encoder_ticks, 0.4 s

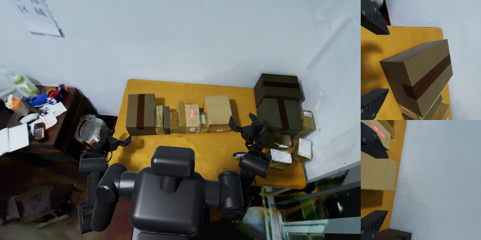R joints 4 -10 -35 -149 -8 68 43, 479 -342 275, 92 27 -27, 27 -96 -1, 108. L joints 30 17 37 -149 14 63 -37, 368 341 113, 76 -22 -61, -27 -96 1, 108. Camera -137 -35 1259, 48 2 -88, 9 -100 2
2096,1929,1649,354,1952,2817,2541,108,2392,2241,2468,354,2207,2768,1623,108

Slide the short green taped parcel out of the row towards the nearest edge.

2088,1829,1723,391,1972,2805,2547,62,2392,2241,2468,354,2207,2768,1623,108
